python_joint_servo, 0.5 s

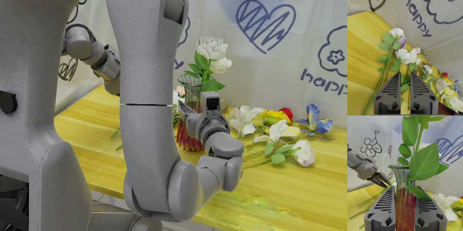R joints -96 -10 2 -96 7 15 35, 497 -97 142, 81 57 -9, 58 -82 0, 74. L joints 71 -18 -11 -113 -57 69 47, 559 100 83, 60 -25 -76, 36 -77 53, 31. Camera -601 -542 744, 80 37 -48, 42 -91 0
right.servo_j([-1.680, -0.175, 0.033, -1.683, 0.128, 0.265, 0.611])
right.gripper.move(0.074)
left.servo_j([1.247, -0.307, -0.198, -1.977, -0.987, 1.208, 0.816])
left.gripper.move(0.031)

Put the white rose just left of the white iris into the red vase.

right.gripper.move(0.069)
left.servo_j([1.248, -0.231, -0.101, -1.929, -1.037, 1.103, 0.915])
left.gripper.move(0.033)
